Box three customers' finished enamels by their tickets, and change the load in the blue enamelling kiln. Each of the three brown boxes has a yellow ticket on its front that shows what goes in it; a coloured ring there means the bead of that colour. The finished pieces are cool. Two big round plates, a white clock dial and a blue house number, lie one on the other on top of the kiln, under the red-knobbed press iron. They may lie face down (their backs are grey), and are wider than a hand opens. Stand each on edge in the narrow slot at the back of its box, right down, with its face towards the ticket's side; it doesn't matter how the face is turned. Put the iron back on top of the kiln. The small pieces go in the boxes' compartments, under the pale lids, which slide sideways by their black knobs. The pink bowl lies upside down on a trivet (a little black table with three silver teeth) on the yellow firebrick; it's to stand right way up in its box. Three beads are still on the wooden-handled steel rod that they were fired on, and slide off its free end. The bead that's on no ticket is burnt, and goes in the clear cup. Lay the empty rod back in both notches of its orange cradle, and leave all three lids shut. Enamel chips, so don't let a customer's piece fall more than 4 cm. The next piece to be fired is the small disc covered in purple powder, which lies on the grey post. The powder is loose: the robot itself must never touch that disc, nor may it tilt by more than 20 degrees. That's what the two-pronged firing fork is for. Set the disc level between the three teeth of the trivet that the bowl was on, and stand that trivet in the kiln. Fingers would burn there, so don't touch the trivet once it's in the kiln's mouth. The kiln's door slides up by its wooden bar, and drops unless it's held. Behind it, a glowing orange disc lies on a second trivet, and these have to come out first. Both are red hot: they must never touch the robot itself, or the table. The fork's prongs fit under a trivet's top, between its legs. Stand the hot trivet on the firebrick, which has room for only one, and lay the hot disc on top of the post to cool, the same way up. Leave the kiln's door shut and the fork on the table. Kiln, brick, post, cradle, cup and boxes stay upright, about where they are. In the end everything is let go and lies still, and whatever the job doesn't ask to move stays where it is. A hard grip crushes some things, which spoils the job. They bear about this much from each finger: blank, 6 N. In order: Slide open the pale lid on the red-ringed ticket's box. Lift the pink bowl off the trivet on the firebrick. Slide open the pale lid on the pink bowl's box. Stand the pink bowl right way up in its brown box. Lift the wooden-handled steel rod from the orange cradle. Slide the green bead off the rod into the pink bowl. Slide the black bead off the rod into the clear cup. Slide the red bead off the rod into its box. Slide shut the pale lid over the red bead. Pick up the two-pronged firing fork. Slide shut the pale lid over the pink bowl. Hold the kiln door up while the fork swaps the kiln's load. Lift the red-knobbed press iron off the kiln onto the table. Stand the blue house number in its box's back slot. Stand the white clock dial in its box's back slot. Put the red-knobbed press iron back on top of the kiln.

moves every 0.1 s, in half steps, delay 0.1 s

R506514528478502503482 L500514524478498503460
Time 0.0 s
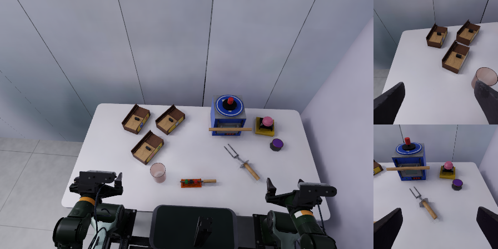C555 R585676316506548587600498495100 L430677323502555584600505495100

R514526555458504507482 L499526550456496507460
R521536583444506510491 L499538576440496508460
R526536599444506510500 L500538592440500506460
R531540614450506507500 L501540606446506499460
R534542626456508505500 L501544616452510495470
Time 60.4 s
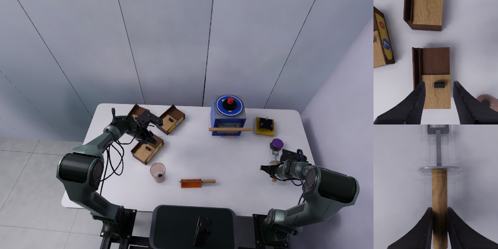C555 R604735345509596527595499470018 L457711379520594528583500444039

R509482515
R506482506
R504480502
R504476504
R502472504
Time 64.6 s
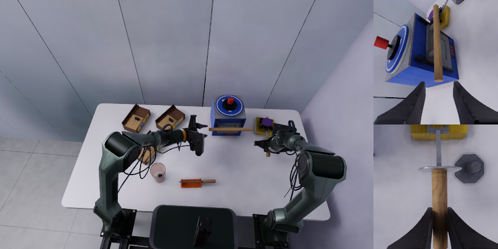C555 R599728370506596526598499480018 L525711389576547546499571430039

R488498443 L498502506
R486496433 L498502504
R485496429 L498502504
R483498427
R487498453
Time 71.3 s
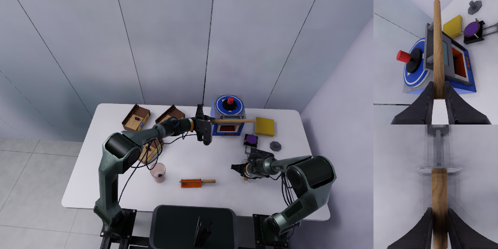C555 R572739346507596526596500474018 L532698395576546546500570429015

R486496443
R484496439
R486496437
R495496458
R503496478
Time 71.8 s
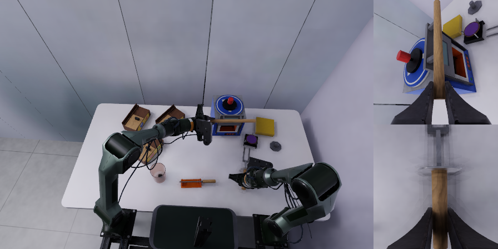C555 R568739335505596526597501474018 L532698395576546546500570429015

R506496494
R506496498
R508498497
R508498497
R506498498
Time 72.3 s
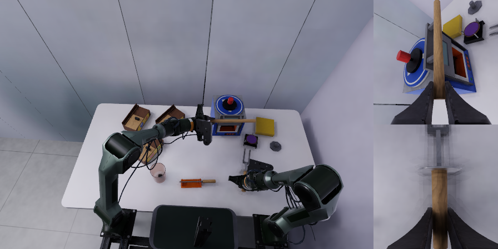C555 R568738333506596526597501474018 L532698395576546546500570429015

R504498498
hold
hold
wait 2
R488490507500494500490
R477478513500486500490
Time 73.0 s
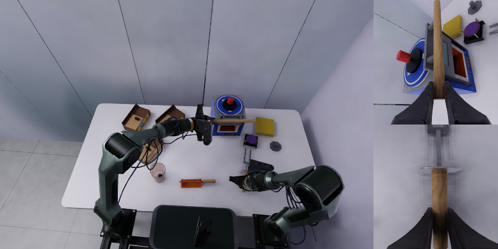C555 R568738333507596527597500475018 L532698395576546546500570429015

R464464526502480500490
R454456533502474502490
R443450546502470500490
R435444552502468500490
R442454560502474500490
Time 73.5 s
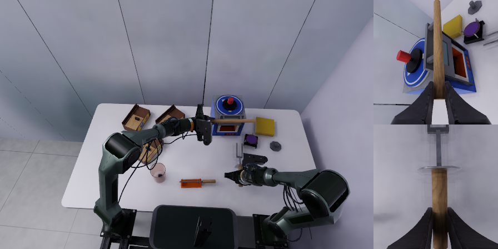C555 R561731339504596528599500489018 L532698395576546546500570429015

R450468561502482502490
R471486542502490502490
R485496523
R497500512
R497500510
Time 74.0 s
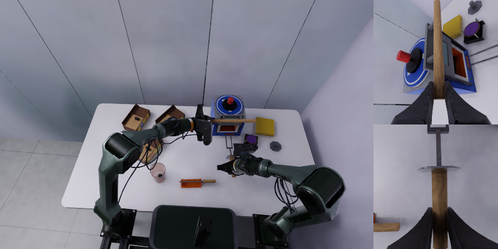C555 R554726346500596529600500499018 L532698395576546546500570429015

R497500510
R497500508
R496498506
R496500502
R496500502
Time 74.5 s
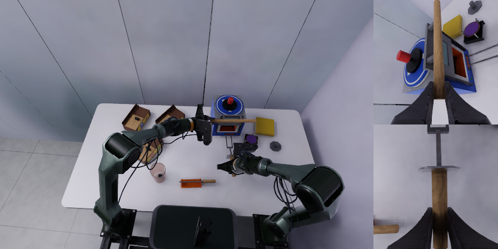C555 R554726347501596529600499499018 L532698395576546546500570429015

hold
hold
hold
hold
hold
hold
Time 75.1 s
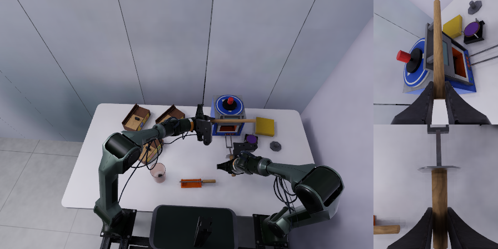C555 R554726347500596529600500499018 L532698395576546546500570429015

hold
R501498514
R502498530
R501498544
R501500548
R501500552
R502500556
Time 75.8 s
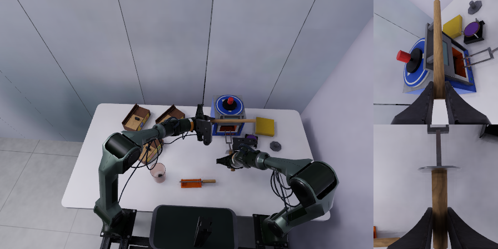C555 R554726354500596529600500499018 L532698395576546546500570429015

R502500558
R502500558500498498490
R503500552
R505500546
R506500538
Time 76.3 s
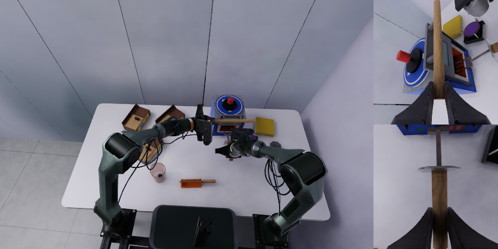C555 R553726367500595530600500499018 L532698395576546546500570429015

R506500534
R505500520
R504500508
R504494498
R504490496
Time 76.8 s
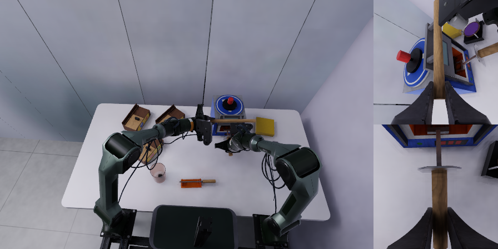C555 R553726372500595530600500500018 L532698395576546546500570429015

R502486496
R502482498
R500478498
R500472498
R500478498
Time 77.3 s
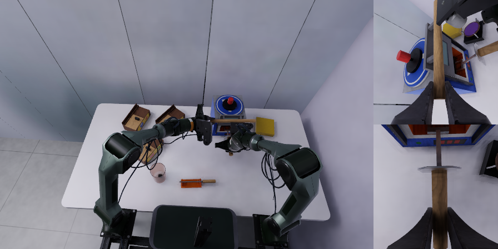C555 R554725372501596528600499499018 L532698395576546546500570429015

R498482500
R497484486
R496484472
R497486458
R497490452
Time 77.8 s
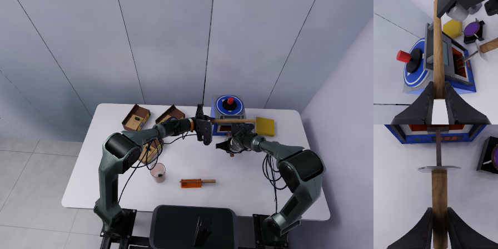C555 R554724369501596527600499499018 L532698395576546546500570429015

R496490444
R494490434506498502490
R493490426506498502490
R493490422
R495492422
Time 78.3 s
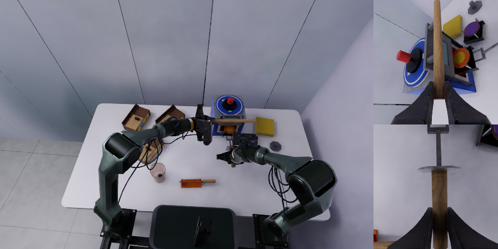C555 R554723355502596527600498498018 L532698395576546546500570429015

R495492422
R507490427
R520486431502500502490
R556476464502504500490
R586470493500508498490
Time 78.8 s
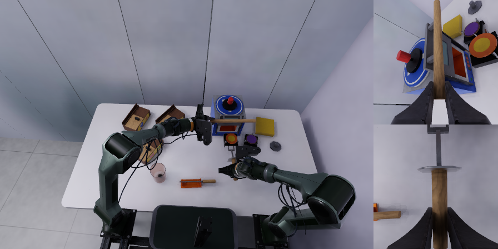C555 R555721340500596529600500498018 L532698395576546546500570429015

R603464512500510498490
R609464515500510498490
R607464513500508498490
R605464515500508498490
R602466526500508498490
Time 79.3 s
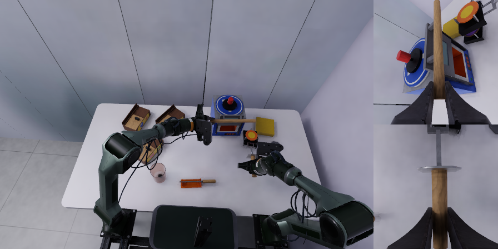C555 R576715343504596529599500489018 L532698395576546546500570429015

R598470536502506498490
R591486550502506500490
R584502561502506500490
R563526574
R544540587
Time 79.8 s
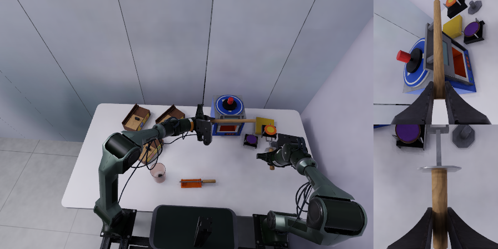C555 R595713351506596526598499482018 L532698395576546546500570429015

R520550589506500500490
R505552584508500499490
R500532556508500499490
R498510534506500500490
R497494518506500500490
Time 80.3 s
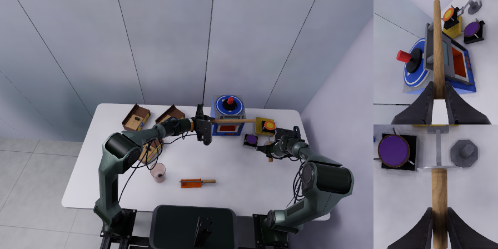C555 R599724363505596526598500481018 L532698395576546546500570429015

R499492514
R499492510
R499492510
R499492510
R499494508
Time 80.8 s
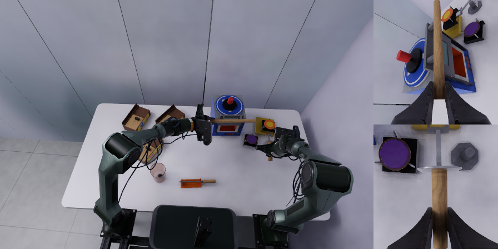C555 R599724365506596527598500481018 L532698395576546546500570429015

R498496506
R500496502
hold
hold
R503504516
R506510532498500500490
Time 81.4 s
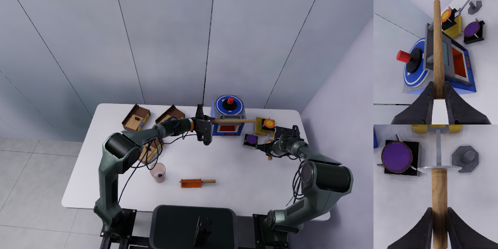C555 R599724366506596529598500481018 L532698395576546546500570429015

R509520540
R506528536494498500490
R505534518
R504534506
R502530498
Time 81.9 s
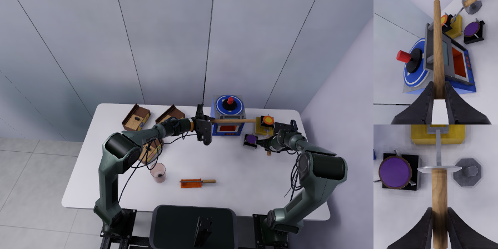C555 R600727373506596528598500481018 L532698395576546546500570429015

R502526498
R502528494
R501532492
R499528490
R499520490
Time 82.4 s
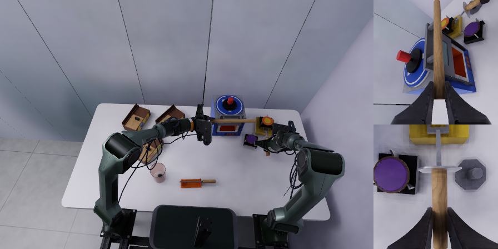C555 R600730374506596529598500481018 L532698395576546546500570429015

R499514488
R499514486
R496514472
R493514458
R491510448
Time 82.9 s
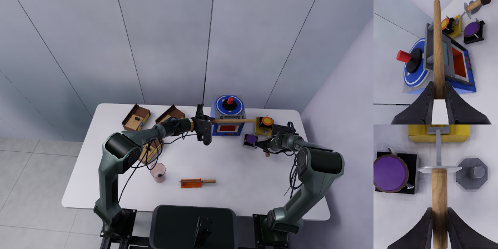C555 R600732373506596528598500481018 L532698395576546546500570429015

R491504448
R490502439
R487502427
R487502419
R485502419
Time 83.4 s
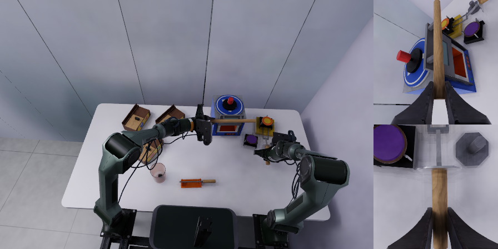C555 R598732361506596528598500482018 L532698395576546546500570429015

R490504444
R494504470
R488488463
R478474443498502500490
R462464410496504500490
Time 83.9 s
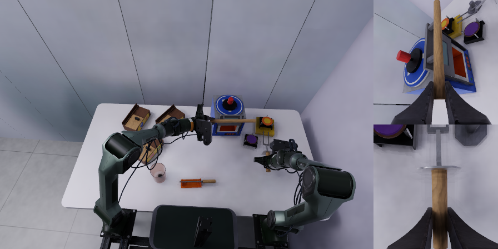C555 R596730353506595530598500482018 L532698395576546546500570429015

R453462389492506503490
R447470385490506503490
R445480391490508501490
R448496411490508501490
R455508429490510499490
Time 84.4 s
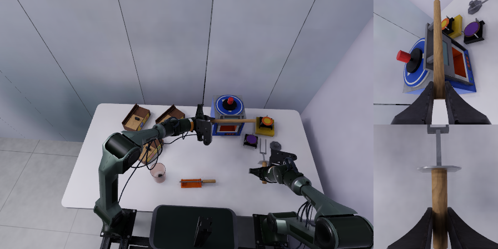C555 R585721336505595530598501480018 L532698395576546546500570429015

R459524450492508499490
R462532464494508498490
R465544478494508498490
R465550488494508498490
R468556498494506496490
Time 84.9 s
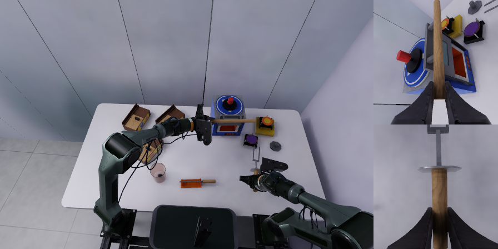C555 R575725329505596529597502476018 L532698395576546546500570429015

R472558504496506496490
R476556508496506496490
R481552509496504496490
R492536504496502494490
R500518502
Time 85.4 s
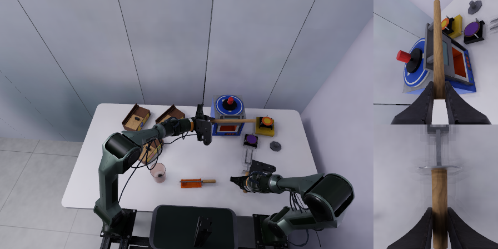C555 R568735331506596527596502473018 L532698395576546546500570429015

R508508497
R512506495498502494490
R514506495498502494490
R514506495498502494490
R512504495498502494490
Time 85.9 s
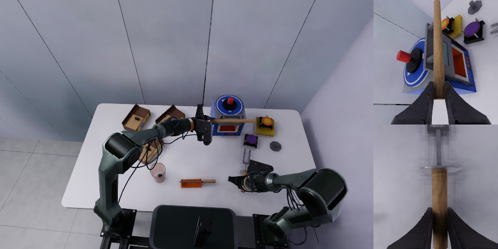C555 R566737332505596527596502473018 L532698395576546546500570429015

R510502495
R510502495
R506500498
R504500498
hold
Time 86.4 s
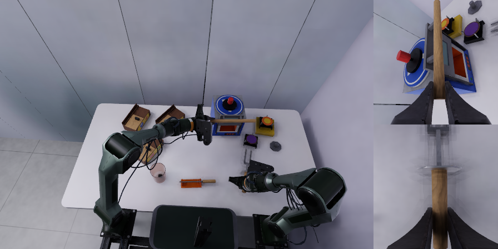C555 R568737332508596526596500472018 L532698395576546546500570429015

hold
hold
hold
R507502520
R513502539502500500490
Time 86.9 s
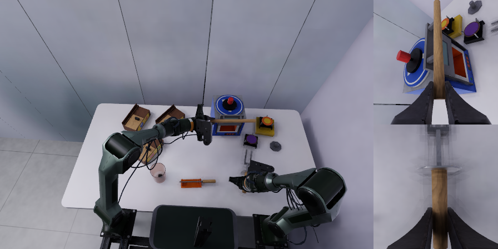C555 R568737332508596526596500472018 L532698395576546546500570429015

R516502555
R510500563
R508500564504496502490
R508500562506496502490
R507500554
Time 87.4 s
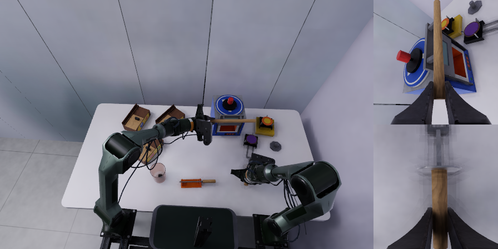C555 R572738341510596526596498471018 L532698395576546546500570429015

R505498550
R505498548
R503498546
R500498532
R497498520
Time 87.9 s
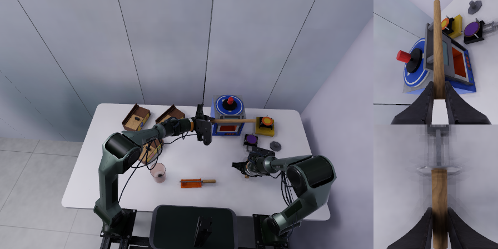C555 R574738350510596527596498472018 L532698395576546546500570429015

R497492512
R495486510
R495480510
R495476510
R497466510
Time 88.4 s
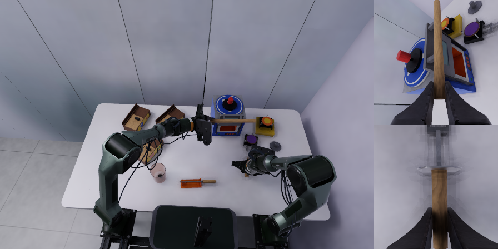C555 R574737350509596526596498473018 L532698395576546546500570429015

R499460510
R502456502
R504454494506500504490
R506464466506496504490
R508478439504494504490
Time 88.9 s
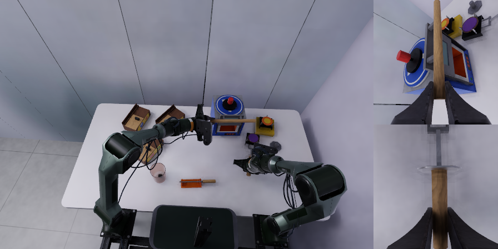C555 R574731348509596526596498472018 L532698395576546546500570429015

R477482445502486502490
R440476468502476502490
R412468498506470504490
R401464514508468505490
R405464524508472505490
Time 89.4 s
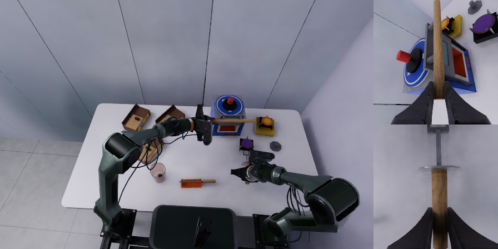C555 R567727339507596526599497486018 L532698395576546546500570429015

R409468526504474506490
R441478520502484504490
R469488512502492504490
R487492509
R493494508
